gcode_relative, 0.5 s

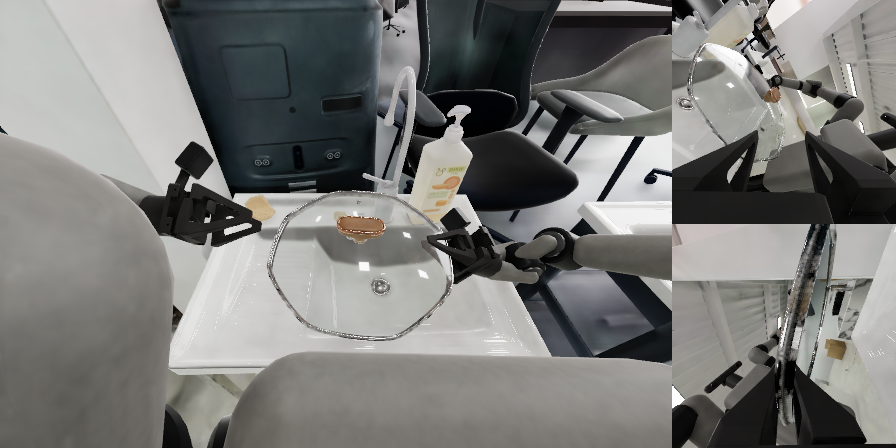R 347 -96 164, -3 91 42, 2 42 -91, 11. L 321 189 236, 2 -100 -9, -50 -9 86, 58. Base. Camera 65 58 500, 69 2 -72, 2 -100 0

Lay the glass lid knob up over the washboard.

T1 G91 G1 X0.0 Y0.0 Z0.0 A0.0 B0.0 C0.0 S0.0
T2 G91 G1 X9.0 Y-40.5 Z22.1 A13.4 B-12.3 C-10.4 S59.7
